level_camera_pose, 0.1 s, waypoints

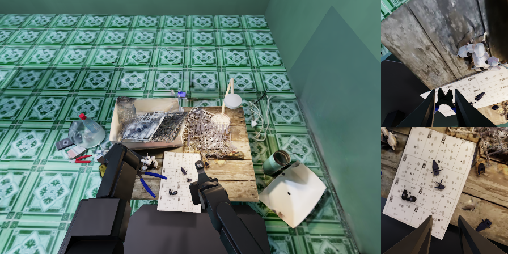R 35 686 134, -21 90 38, 95 9 30, 35. L -217 696 189, 14 99 -6, 50 -2 87, 26. Base. Camera 798, 0 86 50, 100 0 0
R509671283479590538595509530035 L446674297514599494550498587026 B500500500

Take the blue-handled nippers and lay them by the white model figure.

R514673282487594531599510512040 L441675296517598495540498592000
